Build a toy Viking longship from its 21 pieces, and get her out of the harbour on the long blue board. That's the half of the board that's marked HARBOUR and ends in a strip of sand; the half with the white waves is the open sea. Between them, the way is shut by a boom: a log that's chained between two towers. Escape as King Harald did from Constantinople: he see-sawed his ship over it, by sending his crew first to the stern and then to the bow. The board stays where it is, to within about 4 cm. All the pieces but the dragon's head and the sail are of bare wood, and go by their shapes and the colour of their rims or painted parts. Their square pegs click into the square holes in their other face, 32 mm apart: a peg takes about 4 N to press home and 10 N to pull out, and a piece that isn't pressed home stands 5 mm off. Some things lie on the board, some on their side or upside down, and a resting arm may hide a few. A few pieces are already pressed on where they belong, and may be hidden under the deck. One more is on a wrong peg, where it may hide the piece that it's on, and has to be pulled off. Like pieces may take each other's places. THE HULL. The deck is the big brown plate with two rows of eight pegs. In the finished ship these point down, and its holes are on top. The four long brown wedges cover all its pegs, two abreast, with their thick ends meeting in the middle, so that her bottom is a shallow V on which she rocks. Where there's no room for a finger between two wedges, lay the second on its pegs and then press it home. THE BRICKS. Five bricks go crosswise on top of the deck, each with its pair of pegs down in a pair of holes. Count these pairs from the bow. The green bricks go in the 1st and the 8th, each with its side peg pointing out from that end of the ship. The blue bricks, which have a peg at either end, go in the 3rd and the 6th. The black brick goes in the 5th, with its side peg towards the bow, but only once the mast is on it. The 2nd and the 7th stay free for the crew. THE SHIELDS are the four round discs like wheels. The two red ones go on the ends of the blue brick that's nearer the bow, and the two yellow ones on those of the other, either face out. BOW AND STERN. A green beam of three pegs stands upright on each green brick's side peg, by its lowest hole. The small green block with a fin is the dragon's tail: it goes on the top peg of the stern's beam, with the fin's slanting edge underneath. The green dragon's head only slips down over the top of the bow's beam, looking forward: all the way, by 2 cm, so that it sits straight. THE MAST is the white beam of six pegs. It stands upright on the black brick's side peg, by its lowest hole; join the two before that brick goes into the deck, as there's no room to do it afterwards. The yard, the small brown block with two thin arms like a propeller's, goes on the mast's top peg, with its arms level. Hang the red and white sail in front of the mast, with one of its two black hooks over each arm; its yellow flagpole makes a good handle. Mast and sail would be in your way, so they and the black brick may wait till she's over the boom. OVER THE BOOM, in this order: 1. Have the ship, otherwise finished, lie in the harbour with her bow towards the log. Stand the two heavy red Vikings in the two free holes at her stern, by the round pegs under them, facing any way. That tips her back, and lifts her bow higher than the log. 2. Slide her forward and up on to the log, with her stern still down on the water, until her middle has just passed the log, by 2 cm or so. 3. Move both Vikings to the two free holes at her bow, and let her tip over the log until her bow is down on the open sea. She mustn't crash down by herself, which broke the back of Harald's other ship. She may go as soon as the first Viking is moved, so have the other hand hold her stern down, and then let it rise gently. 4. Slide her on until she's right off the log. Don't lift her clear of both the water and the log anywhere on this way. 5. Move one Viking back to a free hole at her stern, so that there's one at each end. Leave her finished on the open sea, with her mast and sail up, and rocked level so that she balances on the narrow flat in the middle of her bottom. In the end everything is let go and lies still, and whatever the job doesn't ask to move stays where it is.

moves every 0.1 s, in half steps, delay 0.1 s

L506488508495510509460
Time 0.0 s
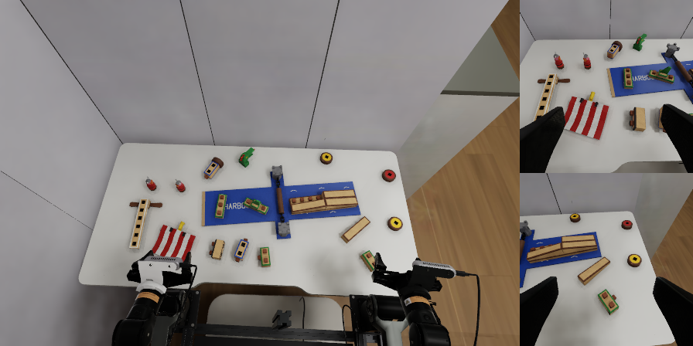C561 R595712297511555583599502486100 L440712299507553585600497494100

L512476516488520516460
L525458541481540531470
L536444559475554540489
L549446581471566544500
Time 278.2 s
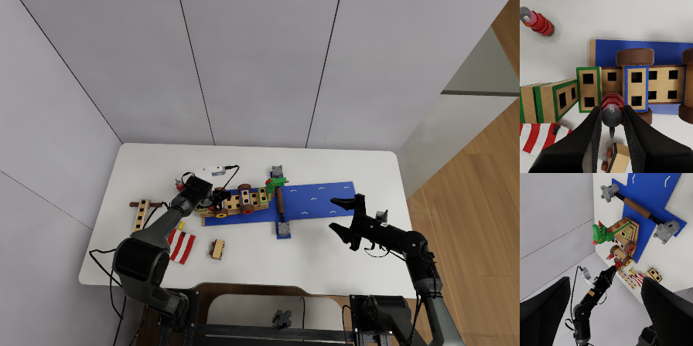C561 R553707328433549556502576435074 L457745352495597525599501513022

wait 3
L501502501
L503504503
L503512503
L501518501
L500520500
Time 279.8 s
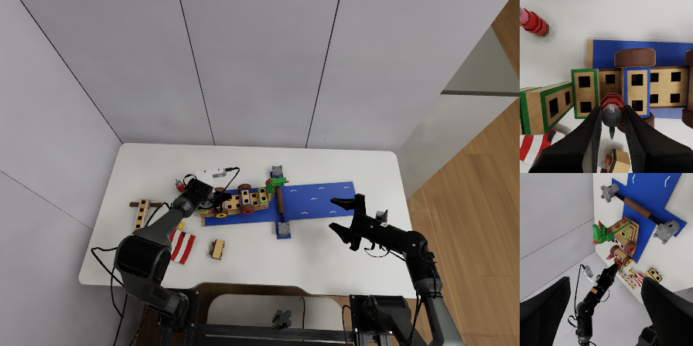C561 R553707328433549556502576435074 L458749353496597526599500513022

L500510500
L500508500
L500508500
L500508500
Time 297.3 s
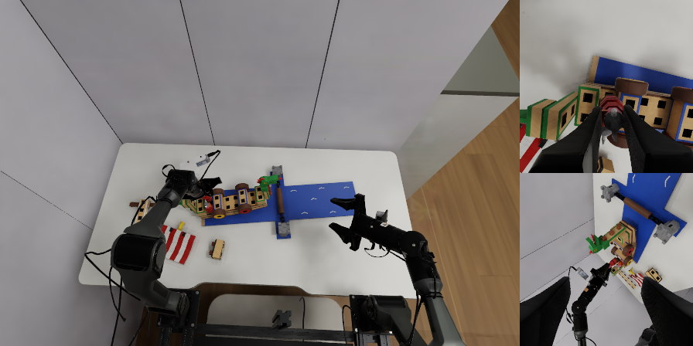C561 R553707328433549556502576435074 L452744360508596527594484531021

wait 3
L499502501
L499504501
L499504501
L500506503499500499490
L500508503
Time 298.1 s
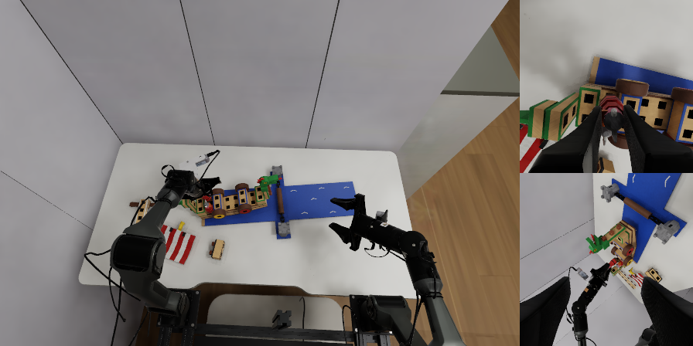C561 R553707328433549556502576435074 L452744361508596528594483531021

L500510503
L500512503
L501514501
L500518500
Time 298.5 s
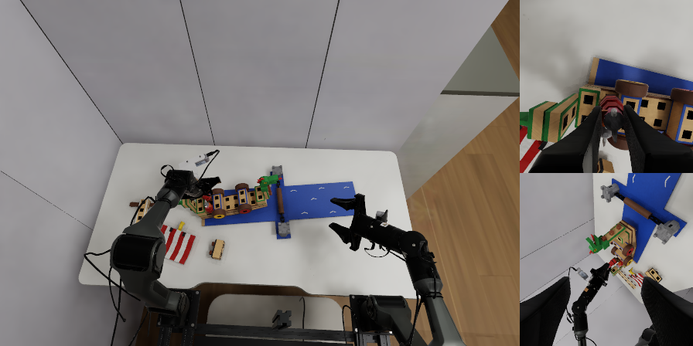C561 R553707328433549556502576435074 L452744361508596528594483531021

L501520499
L503524500
L503524500
L503520500
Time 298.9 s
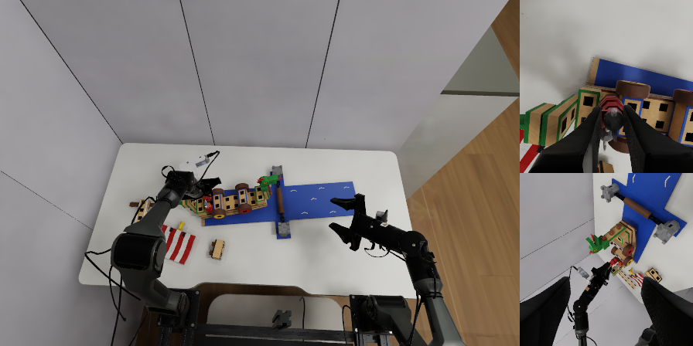C561 R553707328433549556502576435074 L452746361508596528594483531021

L501514499
L501512499
L501510499
L501510499
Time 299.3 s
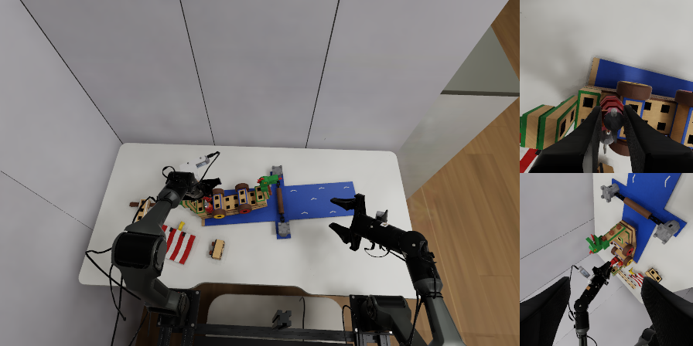C561 R553707328433549556502576435074 L452747361508596528593483531021

L501510499
L501508499
L500504500
hold
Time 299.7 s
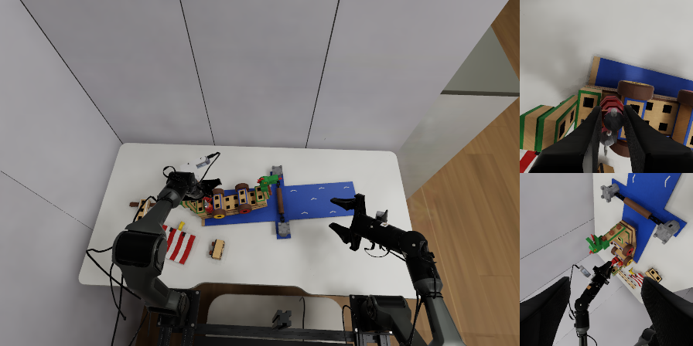C561 R553707328433549556502576435074 L452748361508596527593483531021

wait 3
L501506499
L504512498
L504518498
L504520498
L507518498
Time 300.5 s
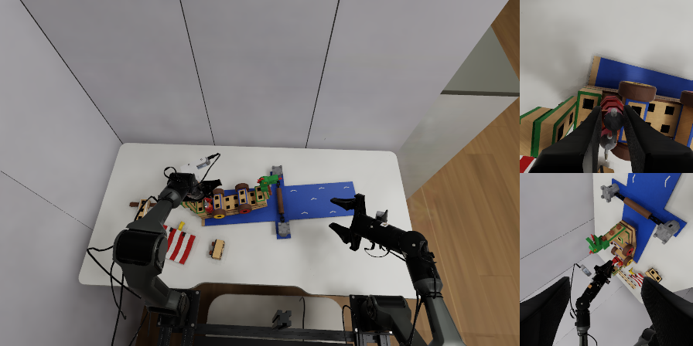C561 R553707327433549556502576435074 L452750361508596528593483531021

L505516497
L505512497
L504510498
L505512497
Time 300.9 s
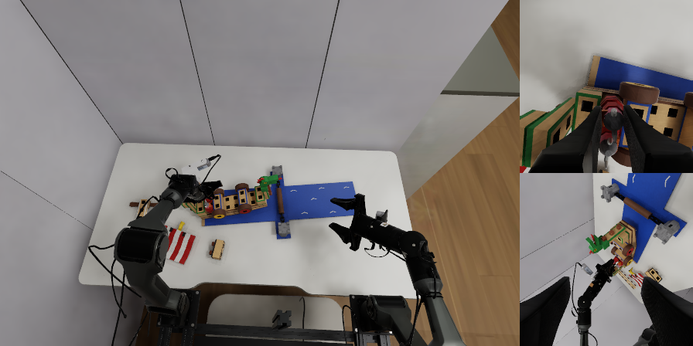C561 R553707327433549556502576435074 L452752361508596528593483532021

L505512497
L505516497
L505518494
L503510497
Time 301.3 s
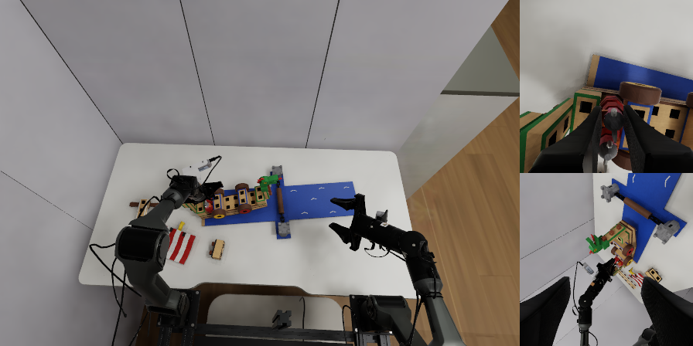C561 R553707327433549556502576435074 L453754361508596528593483532021

L501504499
hold
hold
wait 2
L501502499500500500514
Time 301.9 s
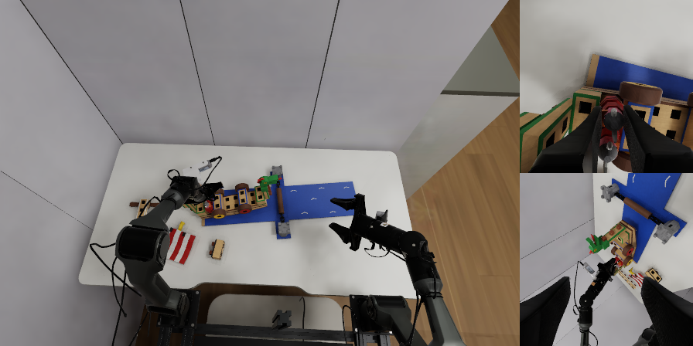C561 R553707327433549556502576435074 L453754361508596528593483532021

L501502499500500500513
L501502499500500500509
hold
hold
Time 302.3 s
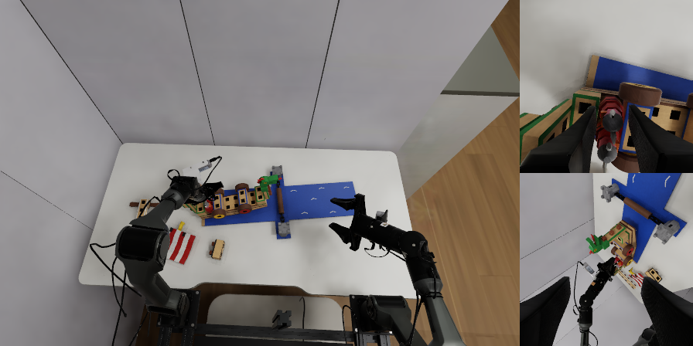C561 R553707327433549556502576435074 L453754361508596528593482532033

hold
R516514512501504490460 L498476490
R533526524502508480460 L496450483
R568550547505512459460 L503432481500522506540
R599564567508518440460 L512422487502544510540
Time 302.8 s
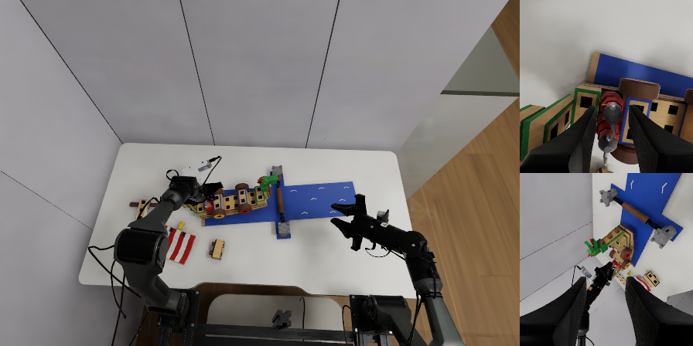C561 R556709329437553557505576436033 L453751359509596527593483531040

R627570583514518424474 L524434497505568515536
R642566587516514415493 L533448502508580518517
R647552588519508410500 L537464504508586518506
R644538585520502408500 L539470505507588517500
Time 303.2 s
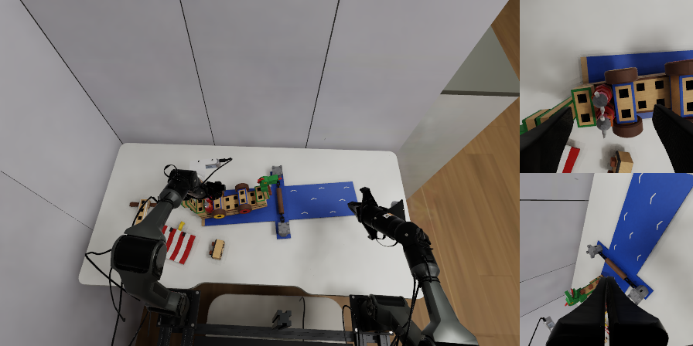C561 R575721340467569565530573438000 L456743359510596526599490496082

R632520586523492408500 L539482505504588517500
R621506586525484409500 L540492503504588517500
R601496588526476411500 L540506501499588516500
R584488589526470413500 L541514499498590514500
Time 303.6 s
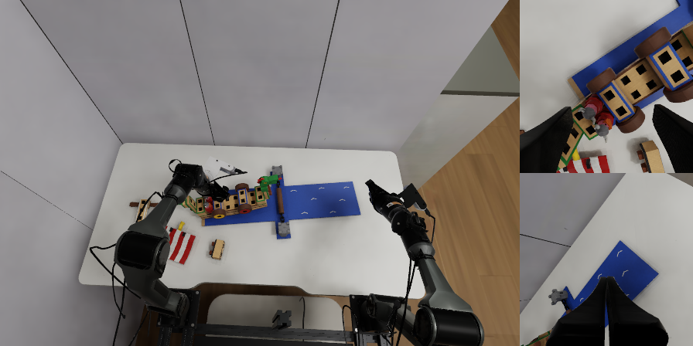C561 R596726353498570571565555447000 L462741360514597522586500449082

R559484590526460419500 L540526498495590514500
R539482588525454421500 L541532496494590513500
R511488584525446426500 L539538495494588510500
R489492581524438431500 L538540494493584507500
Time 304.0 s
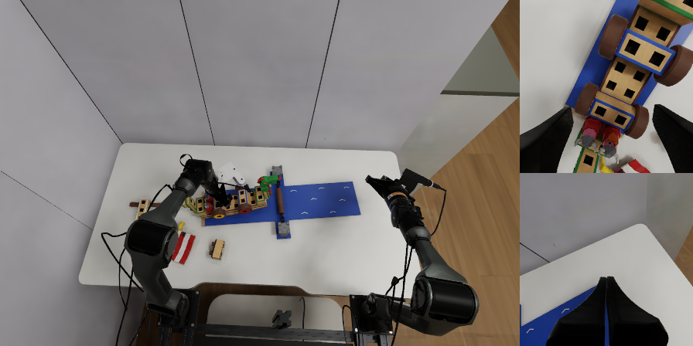C561 R606725367511559580592525469000 L468746360515598512550503414082

R463504572523430438500 L532546494495566503500
R444512563522426445500 L528552493496550502500
R423526544520420454500 L518532498497528500500
R410536529517418459500 L510514501500514500500
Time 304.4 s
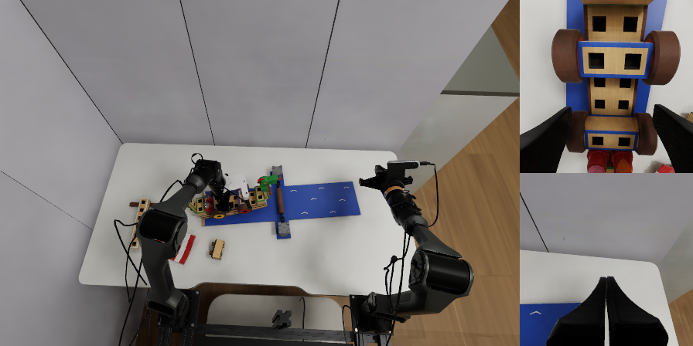C561 R601727378497548588599493507000 L472755358515599503516500401082

R397546505514412469500 L506500502
R389554487511410475500 L504494504
R387560458508408485500 L503494503
R387564437505406491500 L503494503
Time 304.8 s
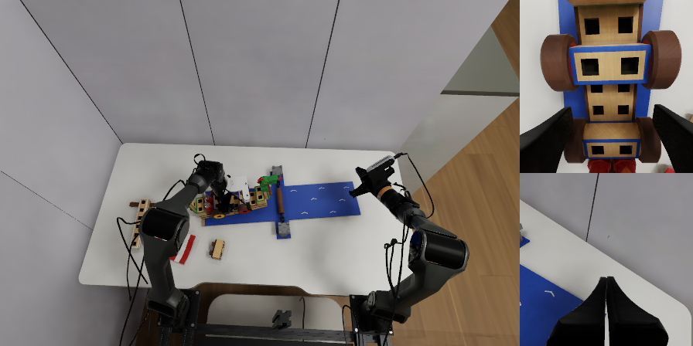C561 R585736379464546581582475551000 L473757358515599502513500401083

R399560412503410500500 L503496503
R408556399499412504500 L503496503
R431542406498428509500 L501496501
R449528419496444510500
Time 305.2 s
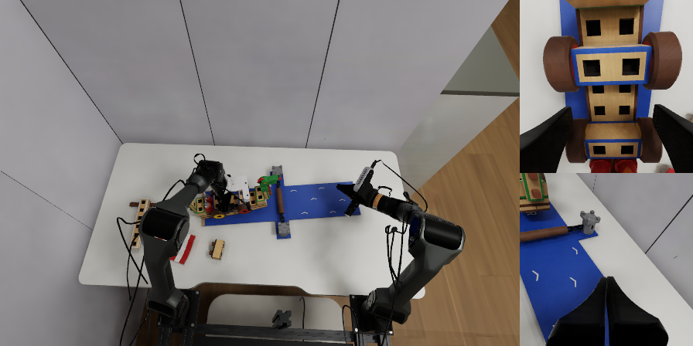C561 R569746366430546555548474584000 L473756359515599503513501401083

R472514451498466509500
R486504474498482506500
R494500489499492504500
R495498493
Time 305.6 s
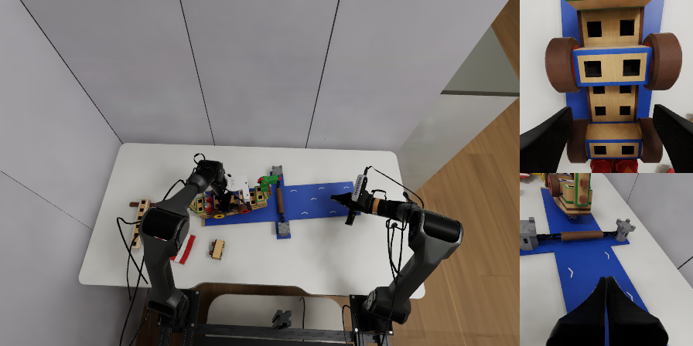C561 R565749359420545541533476591000 L473756359515599503513501401083

R494498495
R494498495
R497500495
R498500496
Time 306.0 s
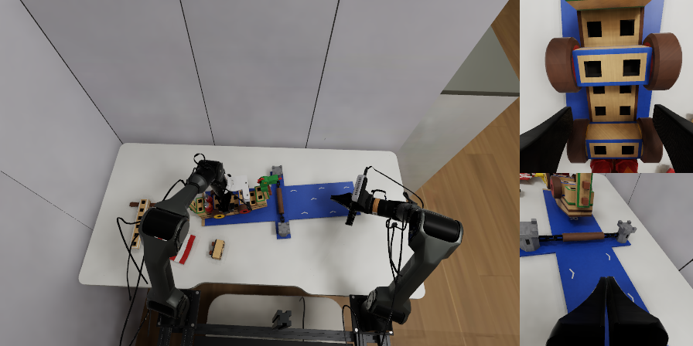C561 R565748358419544540532476592000 L473756359515599503513501401083

hold
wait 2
L503514500
L506530500
L505542497
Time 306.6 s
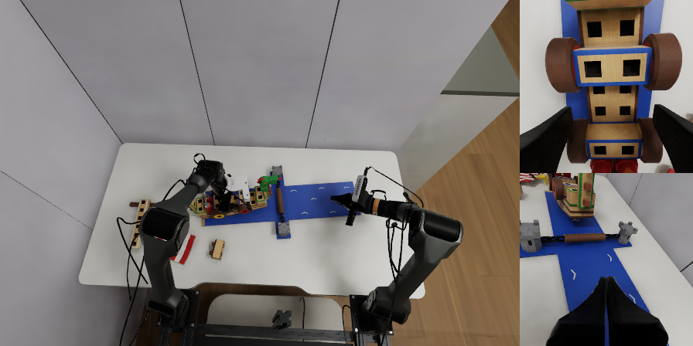C561 R565748358419543539532477592000 L474756359515599503513501401083

L505552494
L504552493
L505548494
L504534493
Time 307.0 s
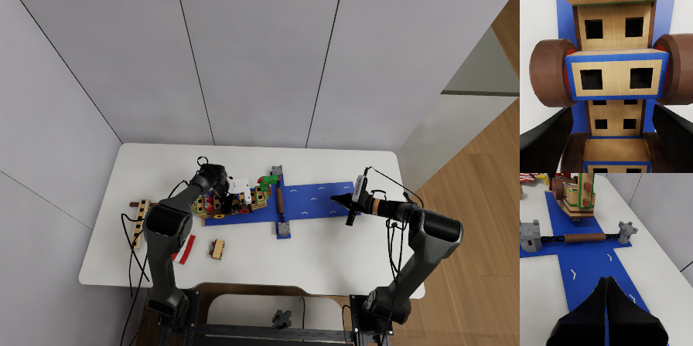C561 R565748358419543539532477592000 L475763360516599504513502401083

L501522490
L498514490496502502467
L498512490496502502467
L498510490496500502480
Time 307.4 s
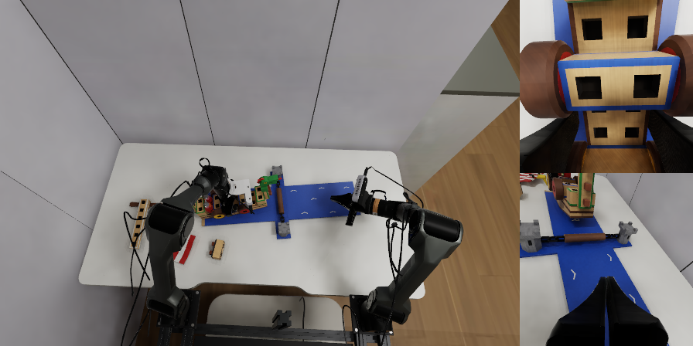C561 R565748358419543539532477592000 L475765359516599503512501401066

L497510495499500501487
L497510495499500501487
L497508497499500501487
L500502500500500500490
L504496504501500496490
L516488509504500493490
L526480513506500490490
L546480517506502490490
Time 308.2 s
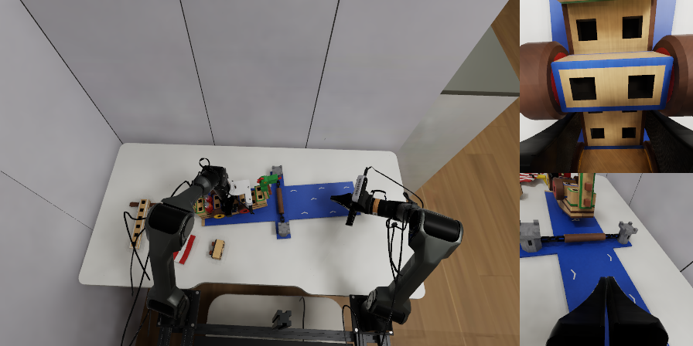C561 R565748358419543539532477592000 L475765359516599503512501401063

L568480520508504491490
L588478522508506491490
L600478520506508490490
L602478518506506490490
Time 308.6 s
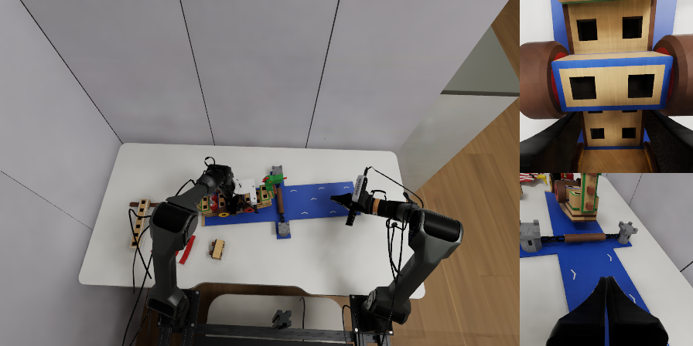C561 R565748358419543539532477592000 L481765361517598503509501400063

L597476520505504491490
L596472516505502488490
L594470514506502487490
L594464512506502484490
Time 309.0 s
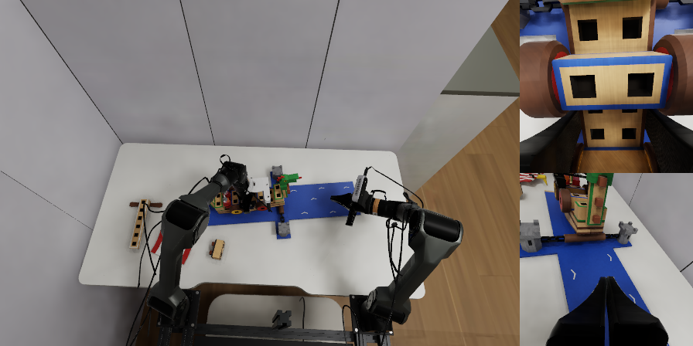C561 R565748358419543539532477592000 L493765362519598503506502400063

L595458510506500478490
L598450510506498473490
L602446508507498468490
L605440508508500467490
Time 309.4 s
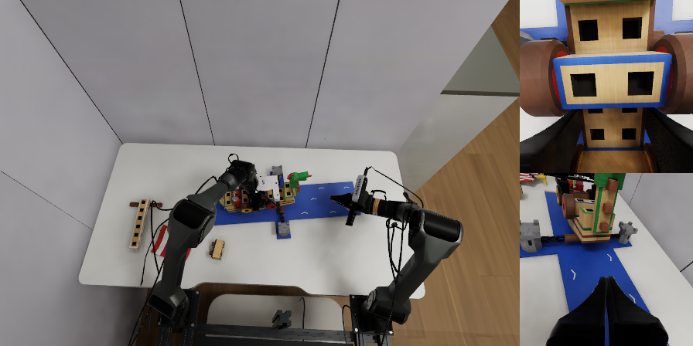C561 R565748358419543539532477592000 L503764363525597503506501400063

L605436508508502464490
L605434508509502463490
L604432507511502464490
L595434507511502467490
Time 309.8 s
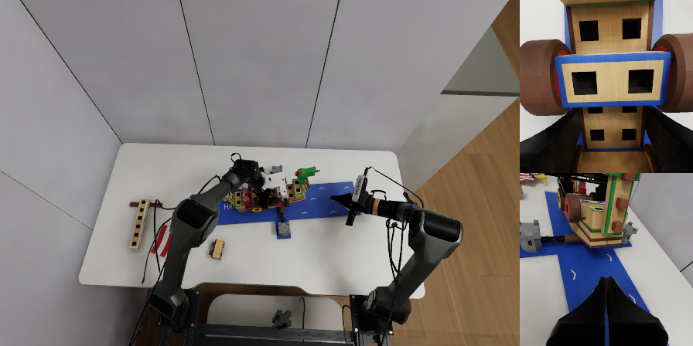C561 R565748358419543539532477592000 L512761364536593502508500400063

L593436507511502470490
L587438505511502472490
L587440505511502472490
L568456499509504481490
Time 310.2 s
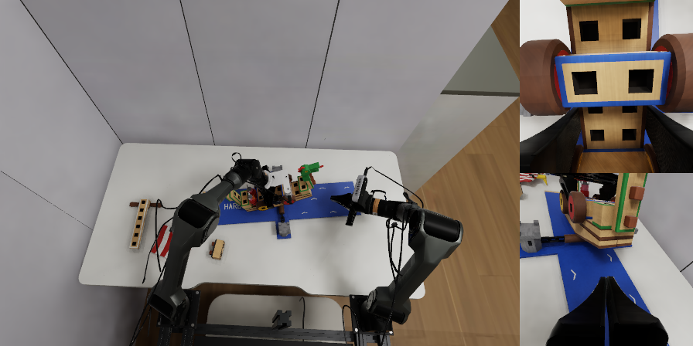C561 R565748358419543539532477592000 L518759365544590503508499400063

L548472494508504491490
L534488492504502498490
L523504489500504506490
L526502489
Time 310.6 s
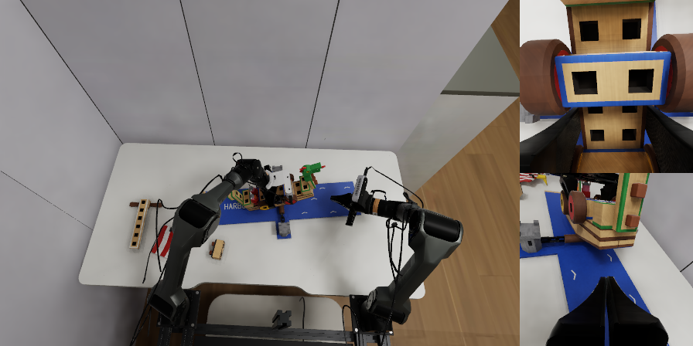C561 R565748358419543539532477592000 L519758365544590503507500400063

L526500489
L526500489
L525500490
L525500490
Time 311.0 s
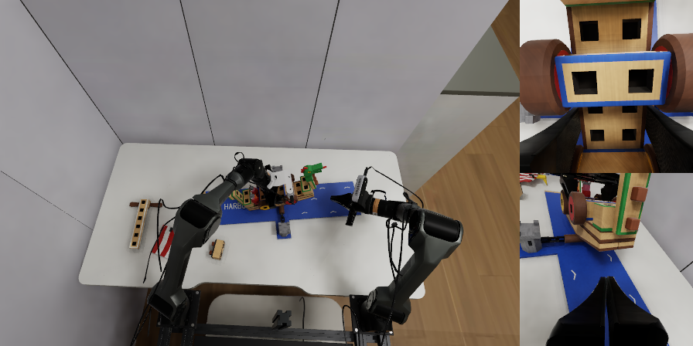C561 R565748358419543539532477592000 L519758365543590503507500400063

L526500489
L526500489
L525500490
L525494490501502496490
L524488492502502491490
L522480496504502487490
L521472497506500484490
L525466499506500481490
L531458501507498480490
L543454500506500478490
